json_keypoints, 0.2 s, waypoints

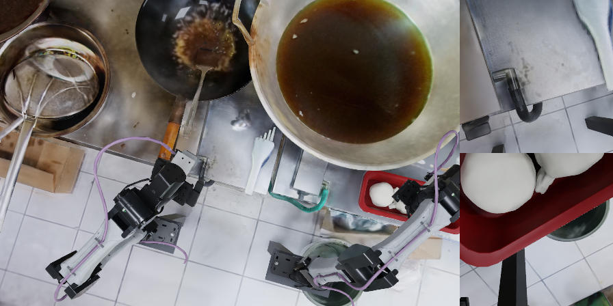R 273 -465 213, -6 -8 -100, -50 -86 10, 60. L 188 150 278, 48 -28 -83, -28 -95 15, 89. Camera 140 18 1384, 12 3 -99, 26 -96 0
{"right": {"points": [279.8, -455.5, 332.1, 293.1, -430.2, 208.9, 252.9, -499.1, 216.5]}, "left": {"points": [129.9, 182.8, 377.8, 172.5, 98.2, 286.3, 203.2, 201.2, 269.9]}}

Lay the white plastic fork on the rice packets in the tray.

{"right": {"points": [270.7, -421.9, 336.0, 283.6, -401.5, 212.4, 241.1, -464.4, 221.2]}, "left": {"points": [117.9, 213.6, 400.8, 176.2, 129.0, 318.1, 203.7, 233.5, 302.6]}}
